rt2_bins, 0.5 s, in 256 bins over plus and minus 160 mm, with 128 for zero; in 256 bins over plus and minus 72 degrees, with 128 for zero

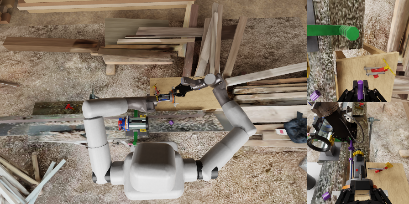R 477 -156 283, -4 80 -60, 100 4 0, 26. L 441 27 211, 35 5 -93, 93 5 36, 12. Camera 55 -8 1349, 32 0 -95, -3 -100 -1

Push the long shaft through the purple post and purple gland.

0 128 128 128 128 128 128 255 129 119 128 128 128 128 226
